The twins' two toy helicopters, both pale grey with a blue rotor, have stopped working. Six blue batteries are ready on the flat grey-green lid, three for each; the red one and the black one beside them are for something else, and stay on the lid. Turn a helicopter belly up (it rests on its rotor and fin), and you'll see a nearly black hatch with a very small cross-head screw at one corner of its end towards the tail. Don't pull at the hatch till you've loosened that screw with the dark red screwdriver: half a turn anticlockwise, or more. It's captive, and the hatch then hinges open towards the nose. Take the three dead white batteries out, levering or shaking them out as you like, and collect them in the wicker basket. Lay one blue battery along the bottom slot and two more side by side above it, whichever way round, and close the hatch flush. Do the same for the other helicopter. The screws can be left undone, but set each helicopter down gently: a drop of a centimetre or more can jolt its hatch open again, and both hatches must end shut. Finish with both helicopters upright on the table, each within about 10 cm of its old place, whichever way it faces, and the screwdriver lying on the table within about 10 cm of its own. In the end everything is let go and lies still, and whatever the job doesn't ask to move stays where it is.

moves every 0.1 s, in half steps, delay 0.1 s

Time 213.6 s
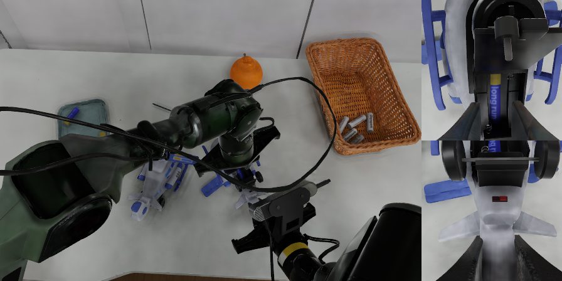C561 R520679312464556575590501543016 L512667327511599503589489544021

L500508500
L500508500
L500508500
L500506500
L500506500
L500484500
L498460500
L472440491502506504500
L443420482504512506500
L394420501509524514500
L357428524515532519500
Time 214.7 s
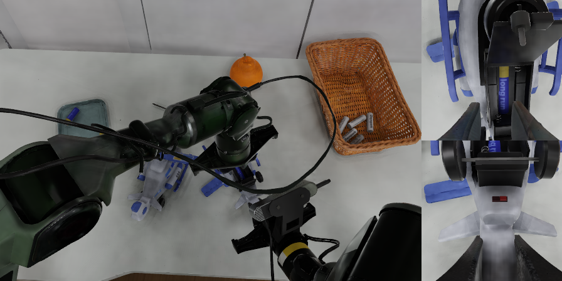C561 R520679312464556575590501543016 L507661325509599504592490539021

L336454557517536525500
L333470579517536529500
L342484591513536529500
L350488599511538528500
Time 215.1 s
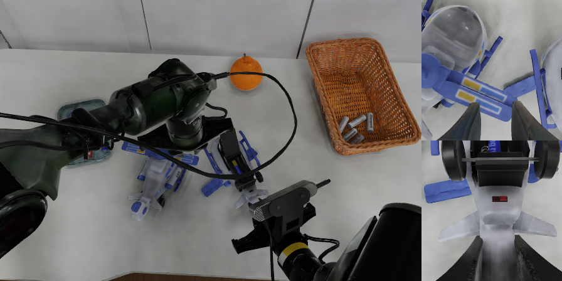C561 R520679312464556575590501543016 L481659336495599510598503520021

L352496599507538526500
L352502597505538526500
L350514591499538526500
L352520589497538524500
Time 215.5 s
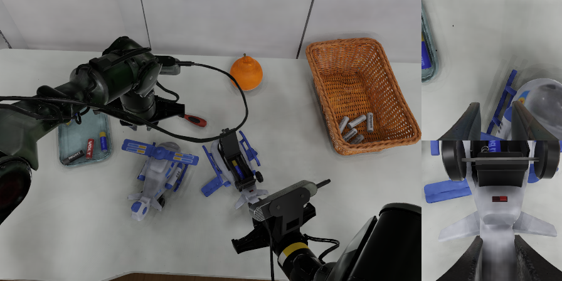C561 R520679312464556575590501543016 L457662351484598513599516500021

L352524585493538522500
L351528581491538518500
L355534572489540515500
L359540564488540511500
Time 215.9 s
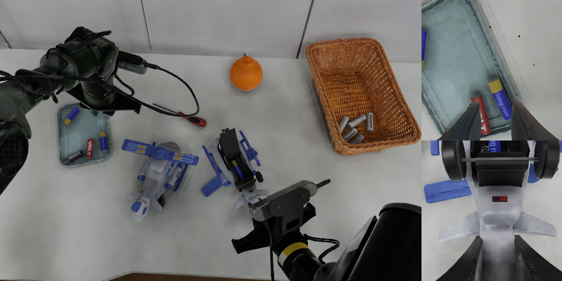C561 R520679312464556575590501543016 L434672363477597509594524478021

L384534551490534506500
L410526540492528500500
L449504526496516498500
L481486517500508498500
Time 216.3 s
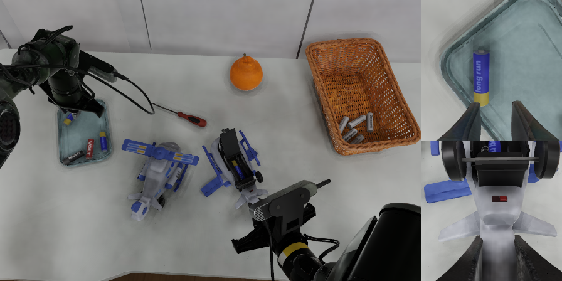C561 R520679312464556575590501543016 L416681369476597506588524460021

L496476510
L500472508
L500472508
L500472508
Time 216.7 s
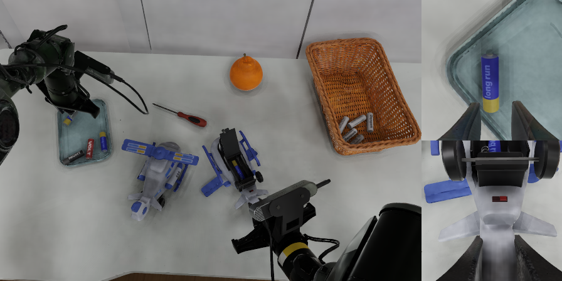C561 R520679312464556575590501543016 L416681370477597506588524459021

L500476504
L498480502
L498488498
L498494496
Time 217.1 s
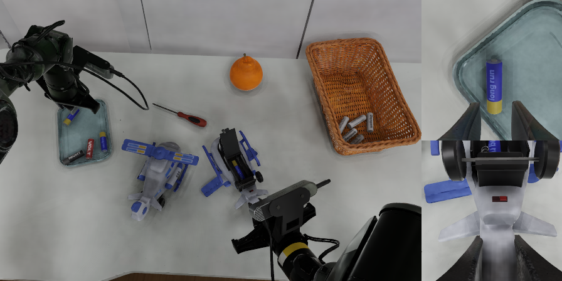C561 R520679312464556575590501543016 L416678371477597508588524460021

hold
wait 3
L496522500
L490544500500498500500
L488552501
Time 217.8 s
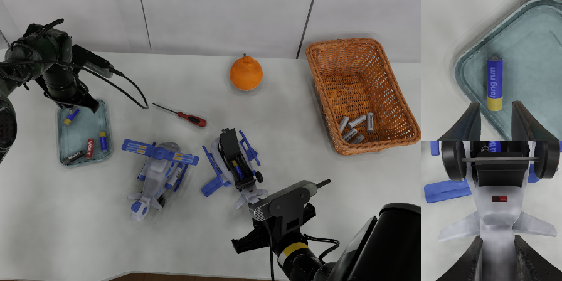C561 R520679312464556575590501543016 L416679371477597508588524460021

L486556501
L488548503
L490540506
L490538506
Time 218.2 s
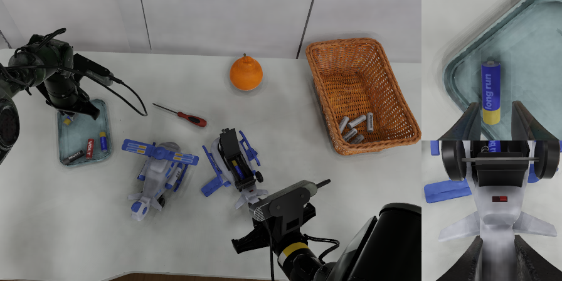C561 R520679312464556575590501543016 L415685370478597507589523460021

L490538506
L492530504
L494520502
L494514502
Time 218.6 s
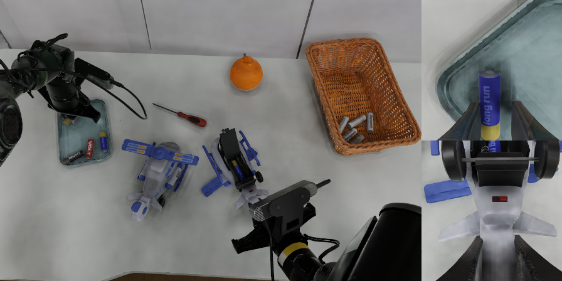C561 R520679312464556575590501543016 L414689371478597507589522460021

L494514502
L494512502500500502487
L494512502500500502487
L496510500500500500494
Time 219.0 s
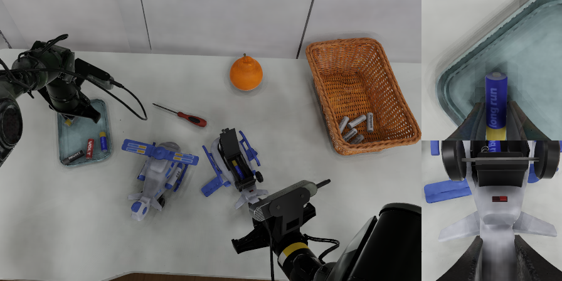C561 R520679312464556575590501543016 L414689371478597507589523460013

L496510502
L496508500
L498508500
L498508500500500500505
L498508500
L500508500
L500506498
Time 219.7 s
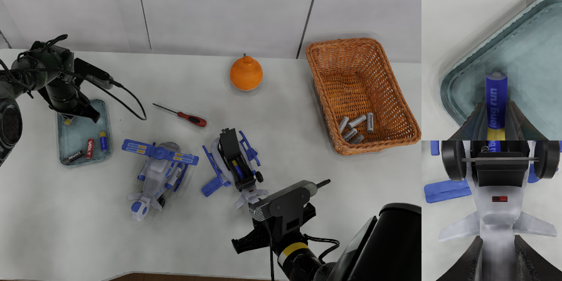C561 R520679312464556575590501543016 L414689371478597508589523460013

L500506498
L500506498
L500506498
L500506498
L500506498
L500506498
L500504498
L500504498
L500506498
L514474493
L527442487500498500500
L573416473502488496500
L612392463504478492500
L646382454507470488500
L658386445507468484500
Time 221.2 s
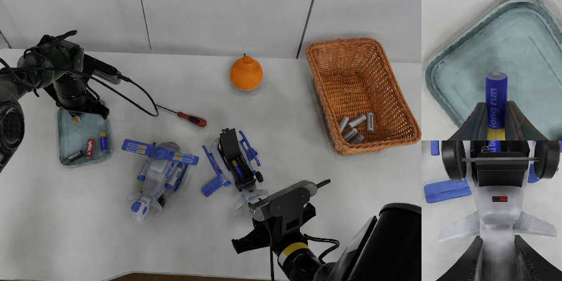C561 R520679312464556575590501543016 L426679368479597508592523468013

L657398431505466482500
L655404423505466480500
L652412415503464478500
L652416409503464476500
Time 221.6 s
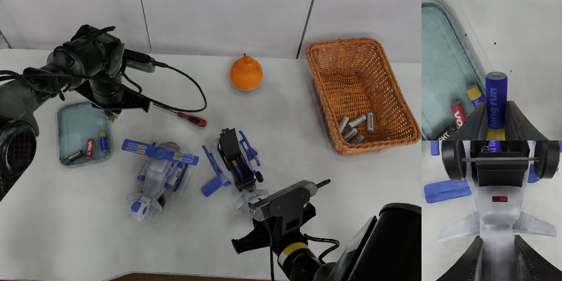C561 R520679312464556575590501543016 L451668359486599510598515486013

L650422403501464474500
L648426397499462472500
L647434393495460472500
L645438390493460472500
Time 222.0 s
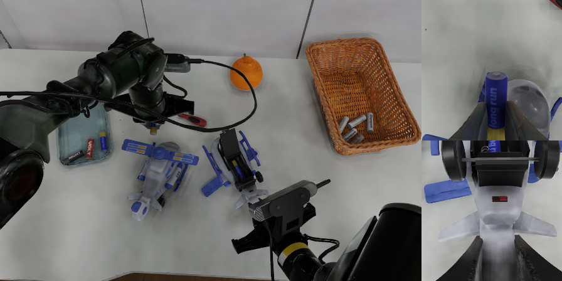C561 R520679312464556575590501543016 L475660345497599509600503506013

L647448391491458472500
L652454397489456472500
L641472424489454476500
L630496446487456483500
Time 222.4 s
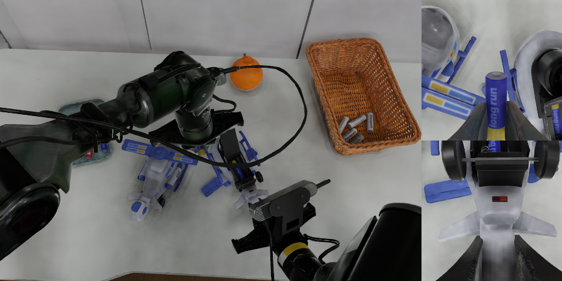C561 R520679312464556575590501543016 L499657331508599507595490530013

L587514470490468490500
L553518482492482496500
L525502487496492496500
L514484491
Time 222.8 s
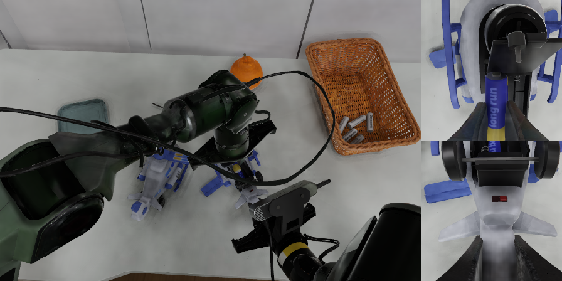C561 R520679312464556575590501543016 L510664328509600503590491543013

L510476494
L508474496
L506474496
L506474494
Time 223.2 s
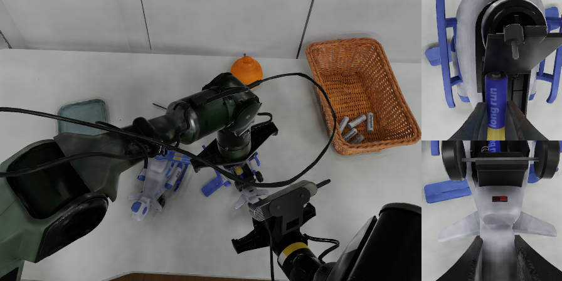C561 R520679312464556575590501543016 L510665328509600503589491544013

L506476496
L504476496
L502480498
L500488498
L498496496
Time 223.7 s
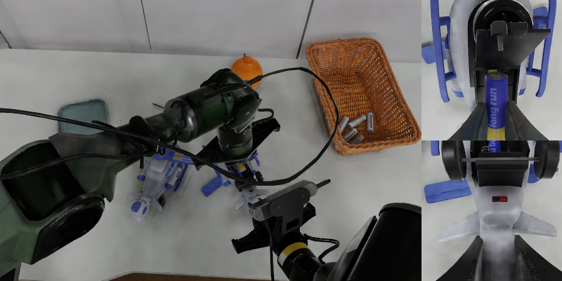C561 R520679312464556575590501543016 L512661328512599504589488544013

L496502496
L498502496
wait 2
L500508494
L502514492
L504520492
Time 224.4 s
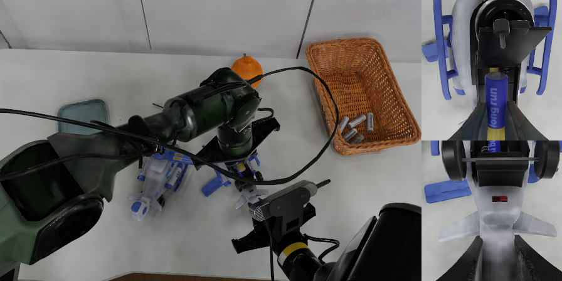C561 R520679312464556575590501543016 L511662327511599503589489545013

L506522492
L508524496
L508526500
L508520502
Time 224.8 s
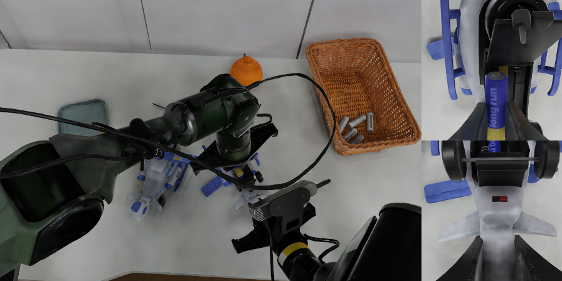C561 R520679312464556575590501543016 L510664326510599503589490545013

L508514502
L506512502502502500514
L506512500502502500509
L506512500
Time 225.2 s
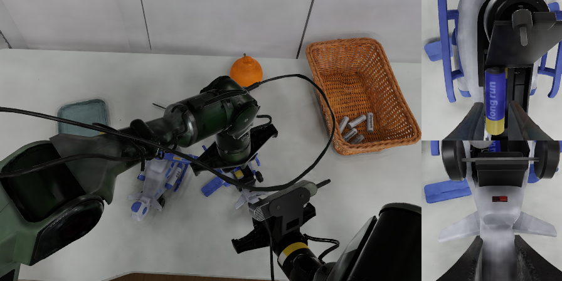C561 R520679312464556575590501543016 L511665326511599503589489545023

L504512500
L502508500
L500504500
hold
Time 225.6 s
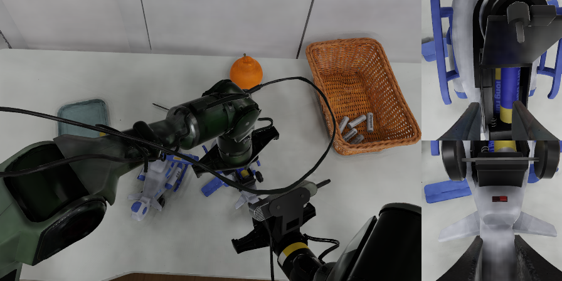C561 R520679312464556575590501543016 L511666326511599503589489544022

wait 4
L498478500
L498456500
L470430501502510500500
L442408501504518500500
L401416526506524498500
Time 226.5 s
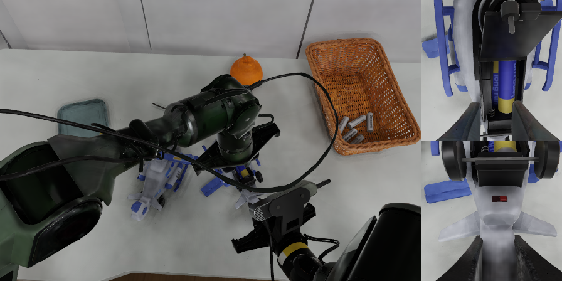C561 R520679312464556575590501543016 L510659326512599504591487540022

L370438550506524498500
L355474570506518500500
L357496578506514498500
L363514580506510496500
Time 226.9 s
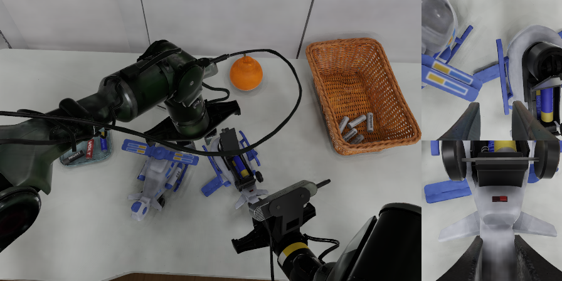C561 R520679312464556575590501543016 L487652336512599506594487531022

L367524582506508496500
L365534574506508496500
L365542568506506496500
L364558554502506496500
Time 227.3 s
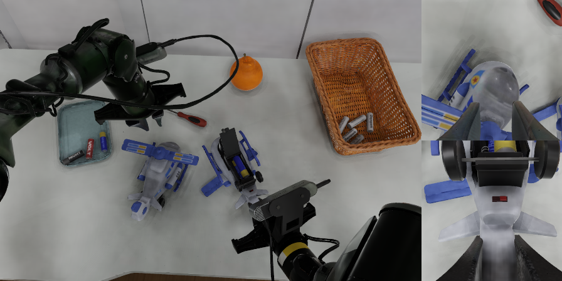C561 R520679312464556575590501543016 L464658348514599507595484528022

L364568546500504496500
L371578528498506494500
L379584515496506492500
L406574502496506492500
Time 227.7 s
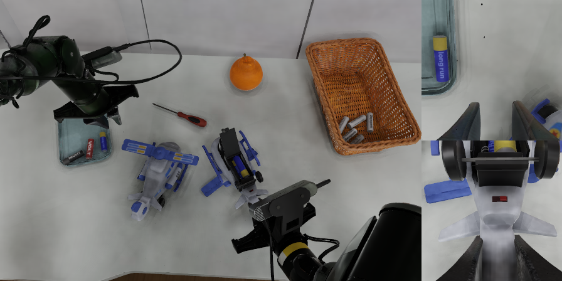C561 R520679312464556575590501543016 L442670353517598505595483527022

L432562493496506492500
L464536496498504494500
L488514499500504496500
hold
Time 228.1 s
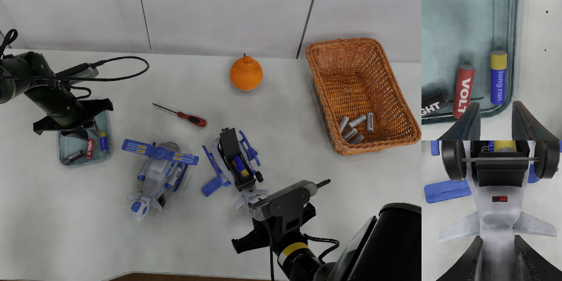C561 R520679312464556575590501543016 L433678352519598502595481526022

hold
hold
L508518508500500496500
L515540511500500494500
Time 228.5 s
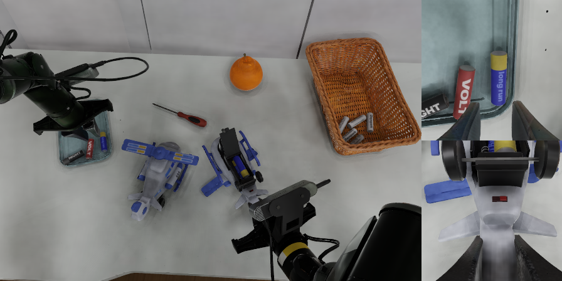C561 R520679312464556575590501543016 L433679352520598502595480525022

L515546513
L513540513
L513530511
L512524509
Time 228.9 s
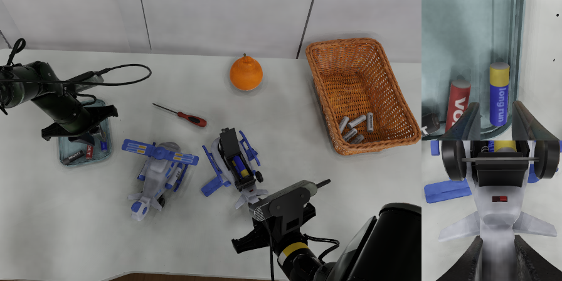C561 R520679312464556575590501543016 L435686353522598501594479526022

L510522510
L510522508
L508516504
L506508504
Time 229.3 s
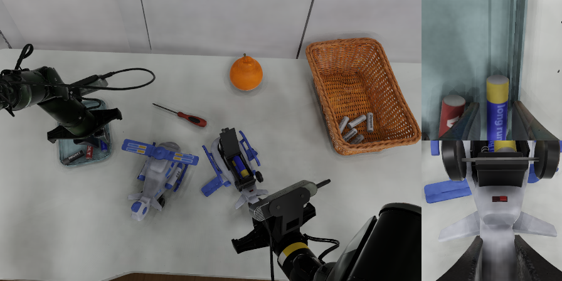C561 R520679312464556575590501543016 L436690354522598502594479526022

L504502502
L504500502
L504500502502500500487
L504500500502500500487
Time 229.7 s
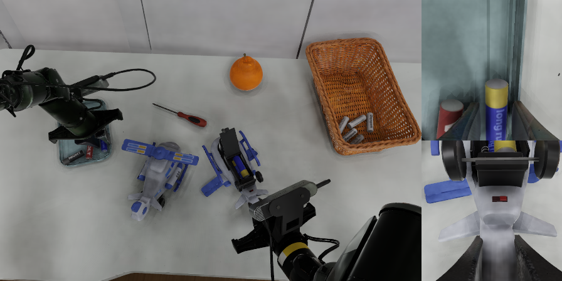C561 R520679312464556575590501543016 L436690354522598502594478526015

L504500500500500500493
hold
hold
hold
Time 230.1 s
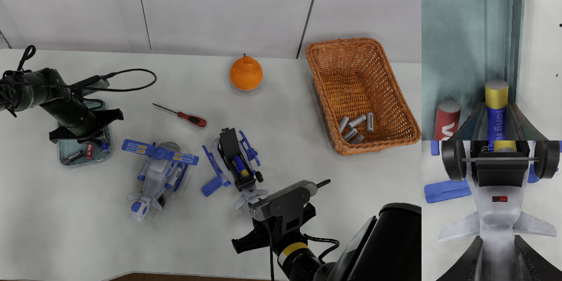C561 R520679312464556575590501543016 L436690354522598502594478526013

L498500500500500500505
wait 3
L500468500500498498500
L500434502
L542402508500492492500
L581382516500486490500
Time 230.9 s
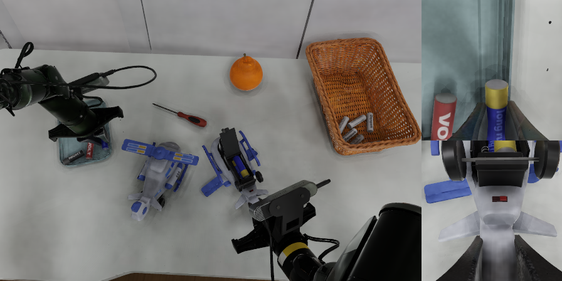C561 R520679312464556575590501543016 L438684355523597503593477527013

L616382503500488490500
L631388484498490492500
L632400460498494496500
L630408448
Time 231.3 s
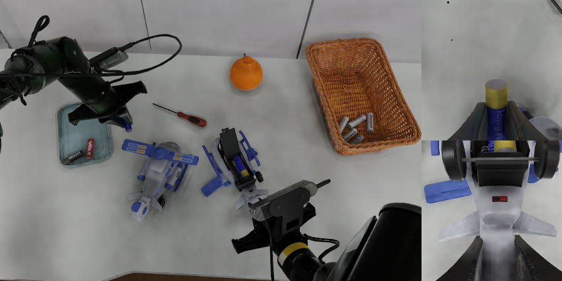C561 R520679312464556575590501543016 L459667354528596504590472532013

L627418434
L627424424500498504500
L624434416502498508500
L624442412502498510500
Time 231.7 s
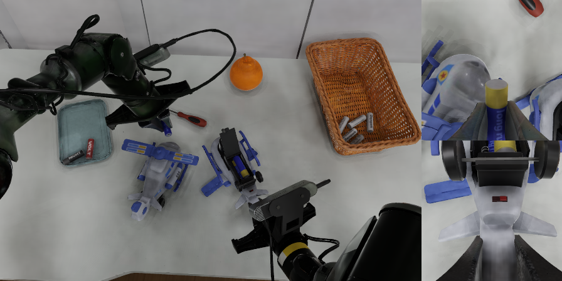C561 R520679312464556575590501543016 L482656342527596504591473532013

L628462416502494510500
L631478424502490510500
L618508455499482512500
L603538481495476514500
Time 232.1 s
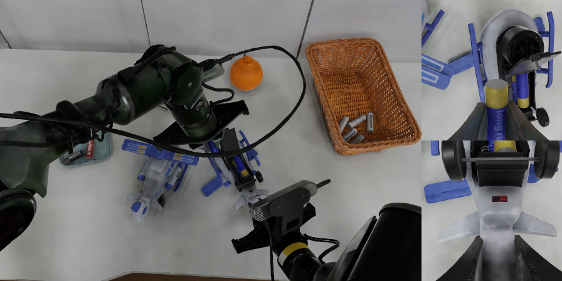C561 R520679312464556575590501543016 L505652329522597505591478534013

L564550501495478512500
L532550509496484508500
L508528510500492506500
L499508512502496504500
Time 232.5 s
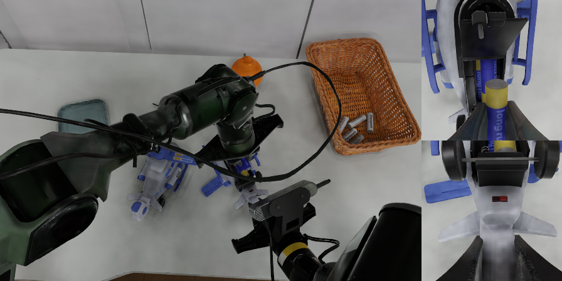C561 R520679312464556575590501543016 L513661328516599503589484543013

L498496510
L498492508
L498492508
L498494506
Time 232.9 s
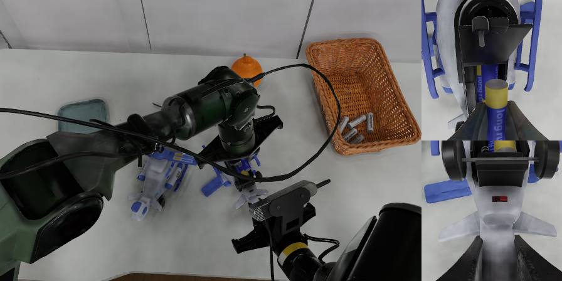C561 R520679312464556575590501543016 L513661329516599504589484543013

L496496504
L496498502
hold
hold
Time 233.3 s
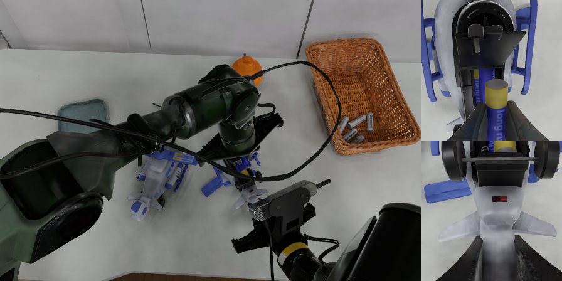C561 R520679312464556575590501543016 L513660330515599505589484543013

hold
L500506500
L500512498
L500516498
L498522496498500504500
L500524500
L502526500
